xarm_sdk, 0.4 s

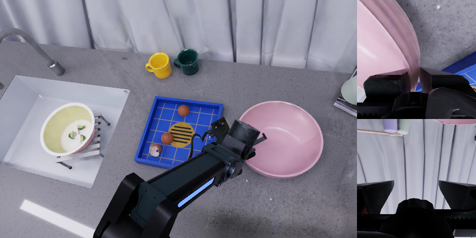R 248 -253 285, 100 -1 -5, 1 100 -1, 84. L 444 19 91, 47 -10 -87, -40 86 -31, 8. Camera 157 4 850, 44 24 -87, 11 -97 -21
right.set_servo_cartesian([248.0, -252.7, 285.0, -164.9, 87.0, -165.5])
right.set_gripper_position(850)
left.set_servo_cartesian([443.8, 19.0, 91.3, -160.2, 21.6, -147.4])
left.set_gripper_position(86)

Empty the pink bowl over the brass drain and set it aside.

left.set_servo_cartesian([449.6, 21.9, 66.2, -159.1, 22.9, -144.9])
left.set_gripper_position(0)
